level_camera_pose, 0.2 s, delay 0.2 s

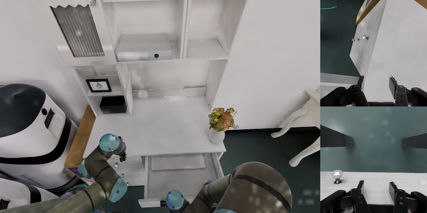R 47 1042 191, -1 99 12, -100 0 -3, 53. L -243 836 435, -5 93 37, -28 -37 89, 52. Camera 988, -2 72 69, 100 2 0
R512761298499599512400500497053 L439709359495593537472463589052

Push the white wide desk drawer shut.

R511761320499595530400500496053 L439709359495593537472463589053
